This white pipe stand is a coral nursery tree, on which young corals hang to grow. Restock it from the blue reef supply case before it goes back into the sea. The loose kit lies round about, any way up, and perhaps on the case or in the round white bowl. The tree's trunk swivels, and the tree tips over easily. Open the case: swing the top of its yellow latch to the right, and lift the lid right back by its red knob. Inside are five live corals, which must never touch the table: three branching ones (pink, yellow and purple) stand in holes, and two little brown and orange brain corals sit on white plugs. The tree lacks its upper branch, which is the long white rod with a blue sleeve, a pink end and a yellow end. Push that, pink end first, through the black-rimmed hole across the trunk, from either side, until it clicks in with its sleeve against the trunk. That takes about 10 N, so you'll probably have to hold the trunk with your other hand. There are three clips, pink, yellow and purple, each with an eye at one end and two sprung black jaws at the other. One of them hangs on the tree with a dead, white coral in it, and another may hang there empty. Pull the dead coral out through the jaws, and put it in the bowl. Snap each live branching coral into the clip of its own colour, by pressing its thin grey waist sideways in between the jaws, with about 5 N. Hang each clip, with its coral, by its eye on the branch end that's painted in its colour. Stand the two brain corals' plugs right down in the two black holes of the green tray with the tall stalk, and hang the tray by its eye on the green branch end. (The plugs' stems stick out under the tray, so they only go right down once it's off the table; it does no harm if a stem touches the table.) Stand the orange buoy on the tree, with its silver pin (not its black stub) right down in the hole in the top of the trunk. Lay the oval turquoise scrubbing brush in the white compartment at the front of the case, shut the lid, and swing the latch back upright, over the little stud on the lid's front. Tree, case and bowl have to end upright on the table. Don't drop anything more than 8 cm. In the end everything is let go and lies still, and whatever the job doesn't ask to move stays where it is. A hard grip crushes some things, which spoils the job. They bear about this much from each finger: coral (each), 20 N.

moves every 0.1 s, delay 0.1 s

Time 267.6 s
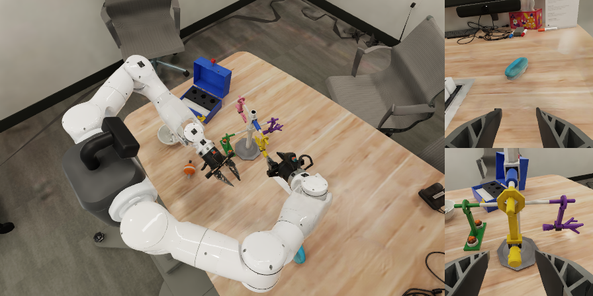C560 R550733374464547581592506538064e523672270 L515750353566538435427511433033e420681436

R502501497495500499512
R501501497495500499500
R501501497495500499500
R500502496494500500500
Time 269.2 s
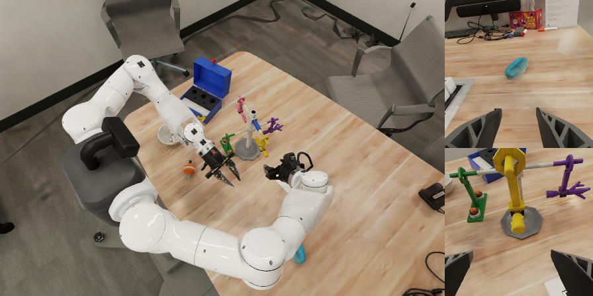C560 R550742366466568565593513535076e523668271 L515750353566538435427511433033e420681436

R520563419456503486500e500481512
R531549402454504483500e499479512
R539528396456504481500e498478511
R542507402462504480500e497479509
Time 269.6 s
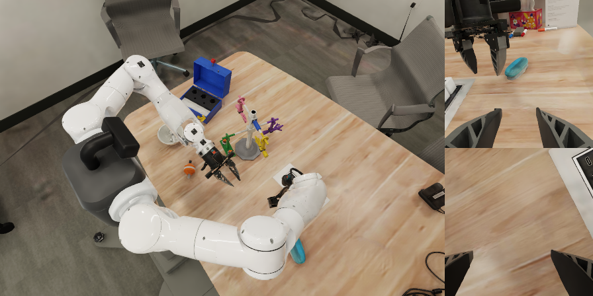C560 R561767325488599503598511519076e523660277 L515750353566538435427511433033e420681436

R536493421470503483500e496483506
R522491452482502489500e498489504
R509495483494501496500e499495502
R502499497
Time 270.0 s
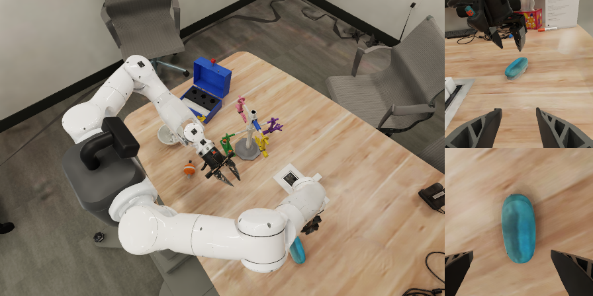C560 R571764302504596474599500514076e522655279 L515750353566538435427511433033e420681436

hold
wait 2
R502506499500499500500
R503512497500498500500
R503515496499497500500
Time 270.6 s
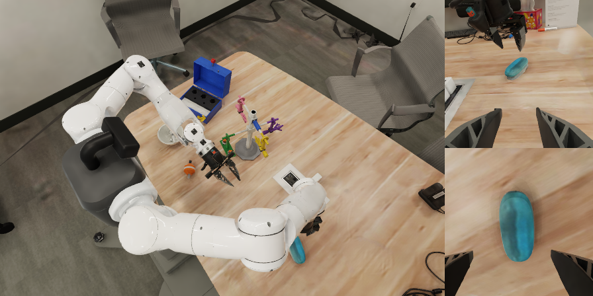C560 R571766302504597474599500515076e522655279 L515750353566538435427511433033e420681436

R504514497
R503509499
R503509499500498501500
R503511499
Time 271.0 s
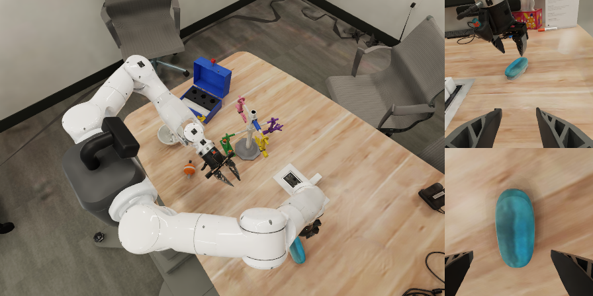C560 R573770301504596474598500518076e523658281 L515750353566538435427511433033e420681436

R503514496500498500500
R504514497500497500500
R502509498
R502509498
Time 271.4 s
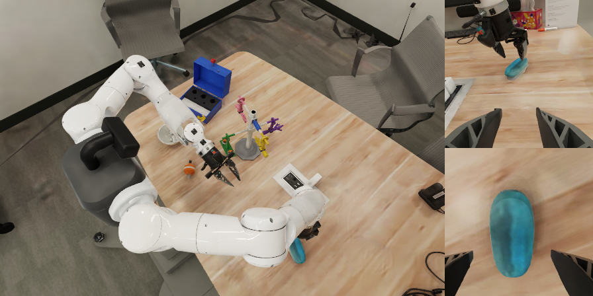C560 R574775300504596474598501521076e524661282 L515750353566538435427511433033e420681436

R502512498
R501515496
R501514497
R501514497
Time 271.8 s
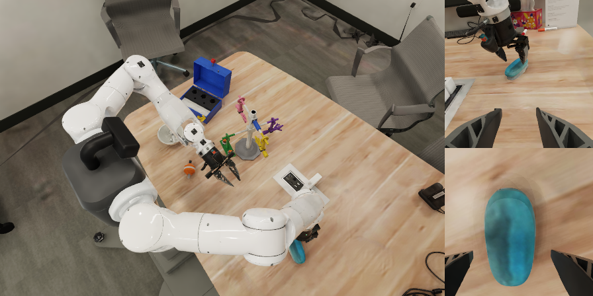C560 R574781298505596474598501521076e525665283 L515750353566538435427511433033e420681436

R501510498
R500508498
R501508499
R500506500
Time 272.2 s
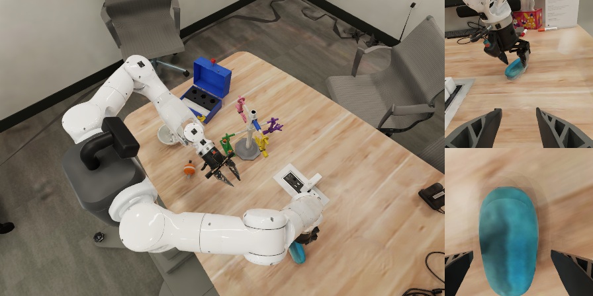C560 R575784297505596474598501521076e525667283 L515750353566538435427511433033e420681436

R500502501
R500500501500500500494
R500500501500500500494
R500500501500500500487
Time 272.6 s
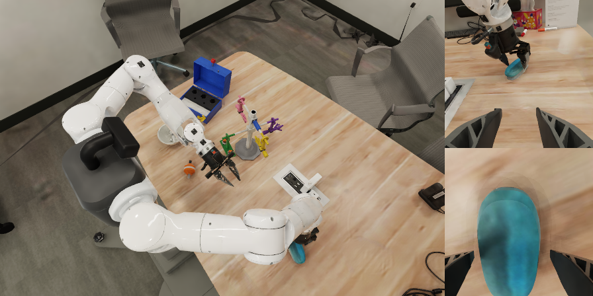C560 R574785297505596473598501521072e525668284 L515750353566538435427511433033e420681436

R500501500500500500487
R500501500500500500487
R500500500500500500487
R500500501500500500487
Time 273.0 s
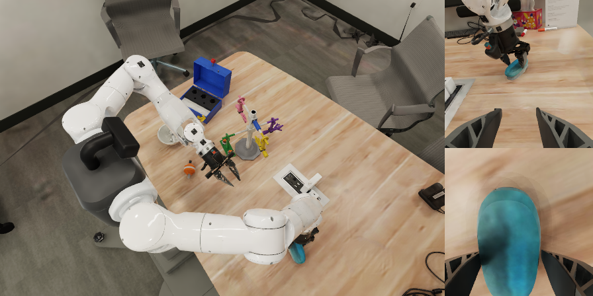C560 R574785297505596473598501521052e525668284 L515750353566538435427511433033e420681436

R500500500500500500487
R500500500500500500487
R500500499500500500487
R500500499500500500487
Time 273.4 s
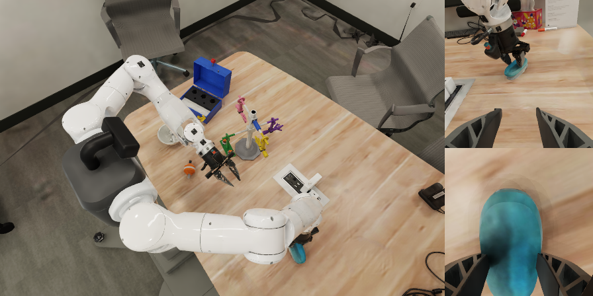C560 R574785297505596473598501522040e525668284 L515750353566538435427511433033e420681436

R500500500500500500487
R500500500500500500487
R500500500500500500494
R500500500500500500494
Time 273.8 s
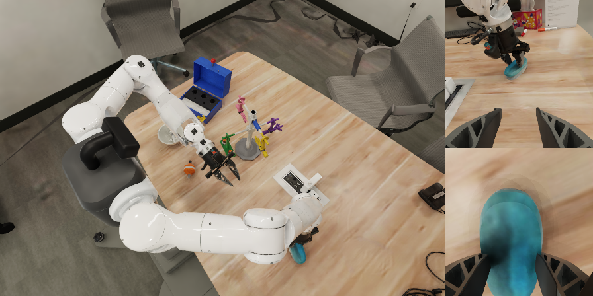C560 R574785297505596473598501522039e525667284 L515750353566538435427511433033e420681436

R500489500500500500494
R500479500500500500504
R501465500
R500456500
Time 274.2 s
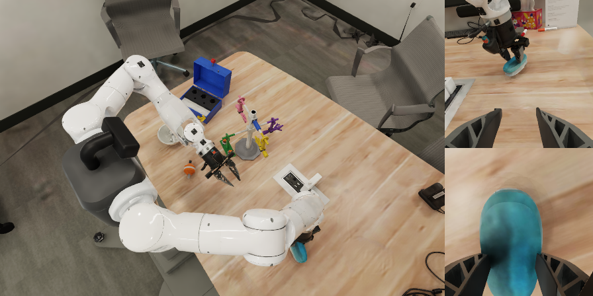C560 R574779297505596473598501522039e525664282 L515750353566538435427511433033e420681436

R501471501
R500491500
R498501497
hold
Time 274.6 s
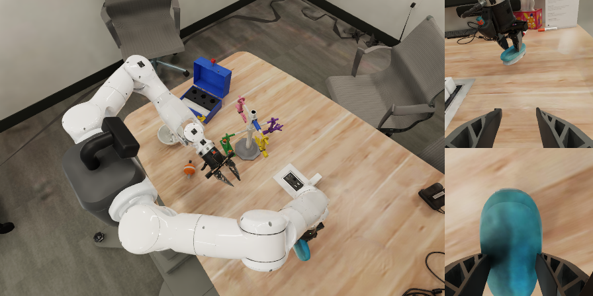C560 R575770297505596474598501522039e523658279 L515750353566538435427511433033e419680436

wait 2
L501483516505503496500
L503465532510507493500
L506455542512508491500
L506455541512508491500
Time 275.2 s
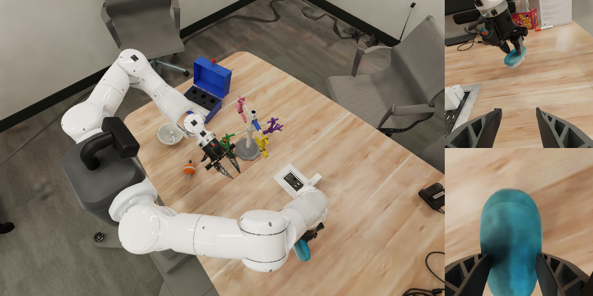C560 R575770297505596474598501522039e523658279 L515740362562540433422524442033e415674437

L505473526507504494500
L503490510502500497500
hold
hold
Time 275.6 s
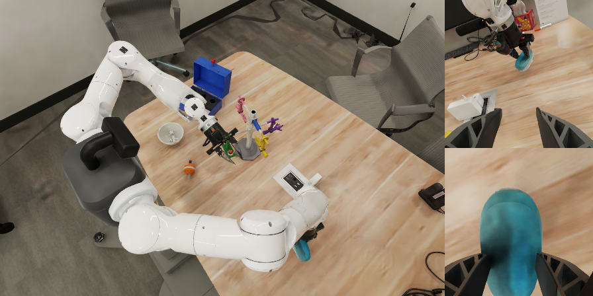C560 R575770297505596474598501522039e523658280 L516733369562541433422532446033e411668438

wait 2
R498501505500499500500e500500502
R492504519502497499500e500498506
R484507538504493498500e500495513
R473508553505491498500e500492519
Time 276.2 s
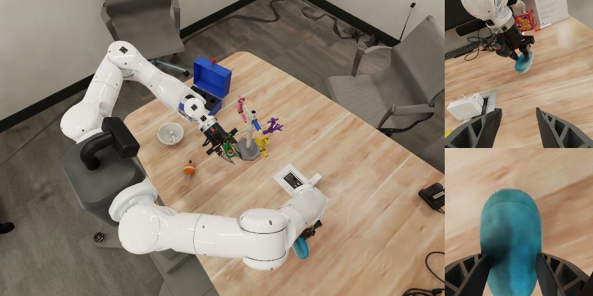C560 R573771302507597475597500524039e523657281 L516733369562541433422531446033e411669438

R462508561506489498500e499491523
R450508562505487498500e497489526
R440507556504486497500e496489529
R432506547503485497500e494488530
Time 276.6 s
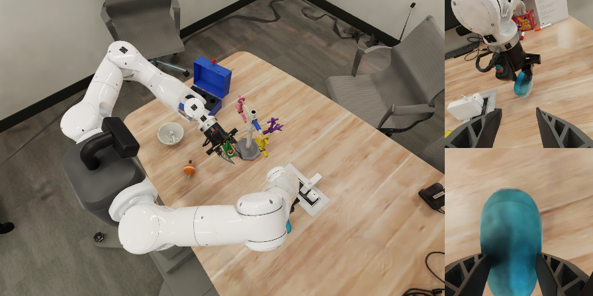C560 R557775326514598484592493538039e522654291 L516733369563541433422531446033e411669438

R428504534500485498500e493489531
R428502522498484498500e491490531
R433500510498484497500e490490529
R439498498497485497500e490491526
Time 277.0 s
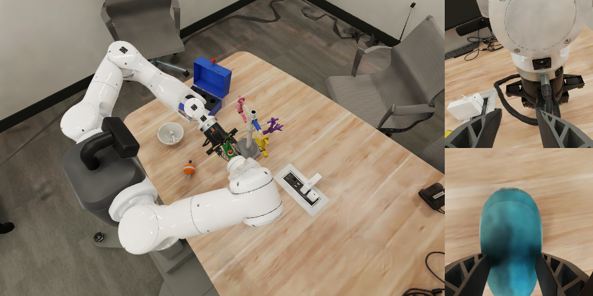C560 R530776339522597488581488557039e520649303 L516733369563541433422531446033e411669438

R449495491496486497500e490492523
R459495489496488498500e491494519
R471495490497491498500e493496514
R483497493498494499500e496498509
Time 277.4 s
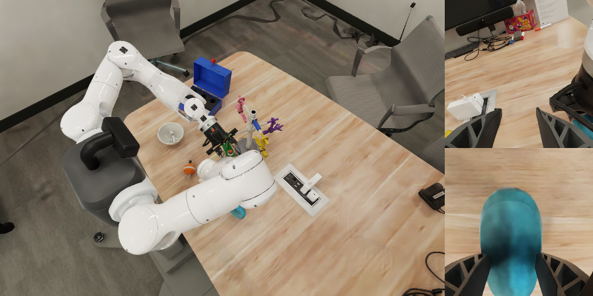C560 R511774336528595487570489571039e516646311 L516733369563541433422531446033e411669438

R493499498e498499504
hold
hold
hold
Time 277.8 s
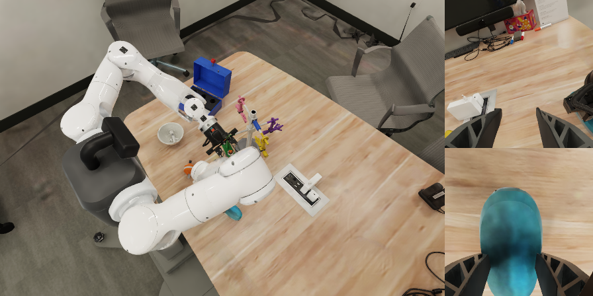C560 R508774334529595487567489574039e515646313 L516733369563541433422531446033e411669438

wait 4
R499503502500499500500
R498507503500498499500
R498509503500498499500e489499522
R497509502499498500500e485495525
R502506502499498499500
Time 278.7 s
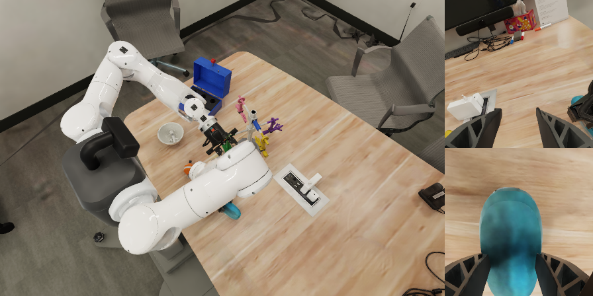C560 R507777336531594488564489576039e513646319 L516733369563541433422531446033e411669438

R501504501
R499505499e492497512
R500506499e490497514
R502504499
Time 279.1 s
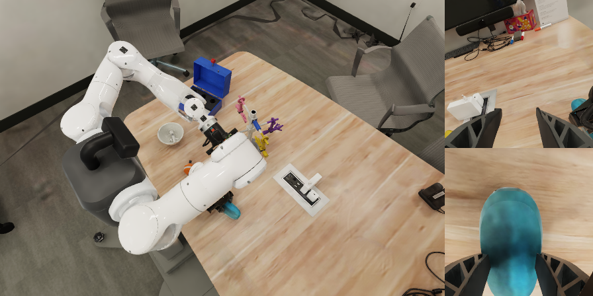C560 R507778336531594488564489576039e511646324 L516733369563541433422531446033e411669438

R501504500
R500505499
R500506499e495501508
R500506500e494500510
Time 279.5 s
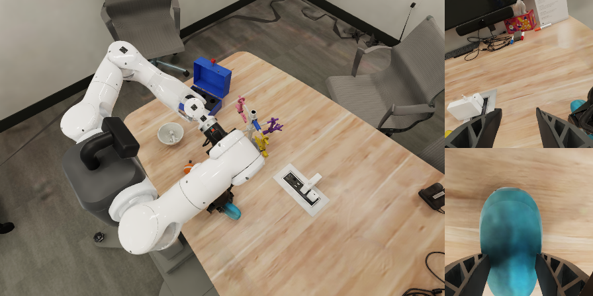C560 R507780336531594488564489576039e509647326 L516733369563541433422531446033e411669438

R501505500
R501504499
R500504499
R499505499
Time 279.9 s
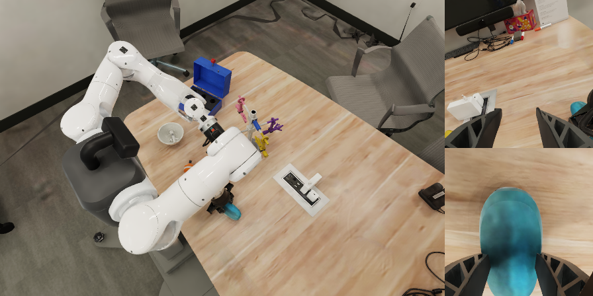C560 R507781336531594488564489576039e508647328 L516733369563541433422531446033e411669438

R499505499
R500505499
R500505500
R500503500e497501505
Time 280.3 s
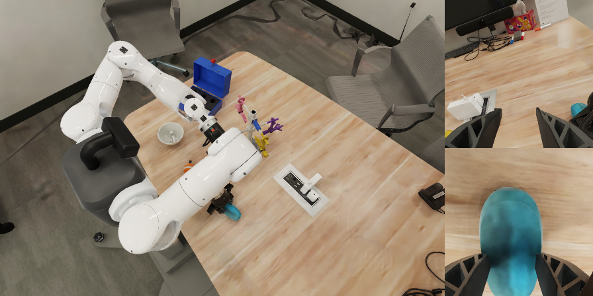C560 R507783336531594488564489576039e508649329 L516733369563541433422531446033e411669438

Re496499504
hold
hold
hold
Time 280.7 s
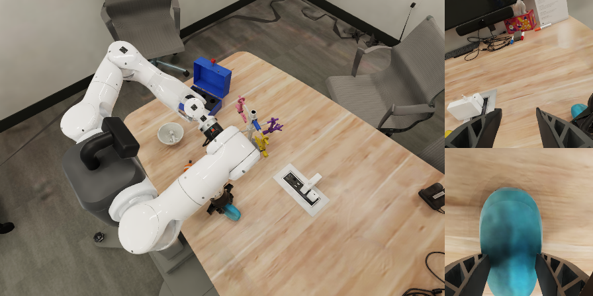C560 R507783336531594488563489576039e508649330 L516733369563541433422531446033e410669438

L497493513496500500500
L494486526492501500500
L496484534491499499500
L496484533491499499500
L494483533490500499500
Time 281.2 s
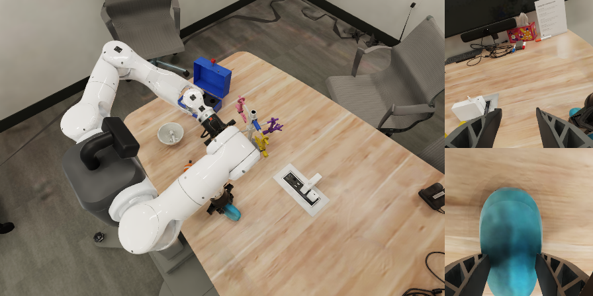C560 R507784336531594488564489576039e508649330 L514728378562533428421525444033e405670439

L496483533491500499500
L496484533491500499500
L495483533491500499500
L495484533491499499500
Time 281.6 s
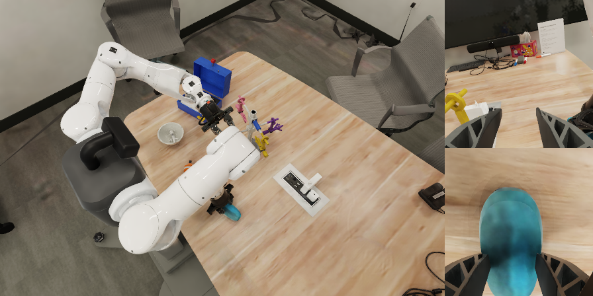C560 R507784336531594488564489576039e508649330 L511720392561521423420517442033e400672440

L495483533491499499500
L494484533491500499500
L495485531492500499500
L498491520495500499500
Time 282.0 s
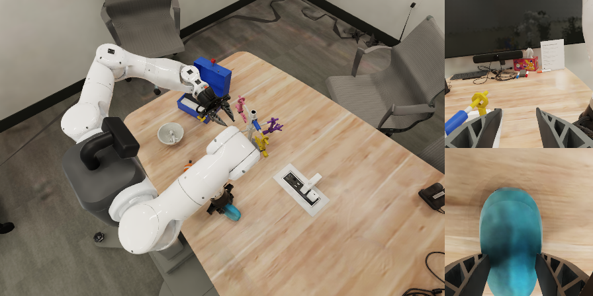C560 R507784336531594488564489576039e508649330 L508714404560510421420509440033e398674440

L499492515496500499500
L498491514496500500500
L498491514496500500500
L498493512496500499500
